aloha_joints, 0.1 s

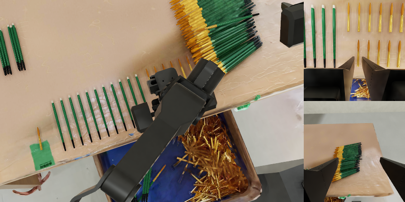R joints 0 69 75 -45 0 1, 352 -308 280, 77 1 -64, 0 -100 -2, 86. L joints -54 127 99 -53 -13 -54, 300 -41 22, 27 1 -96, 1 -100 -1, 14. Camera 138 58 805, 23 -8 -97, -32 -95 0
[-0.950, 2.219, 1.734, -0.931, -0.231, -0.935, 0.16, 0.003, 1.213, 1.302, -0.780, -0.009, 0.014, 1.00]

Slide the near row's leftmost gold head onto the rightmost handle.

[-0.950, 2.227, 1.718, -0.903, -0.232, -0.932, 0.16, 0.003, 1.213, 1.302, -0.780, -0.009, 0.014, 1.00]
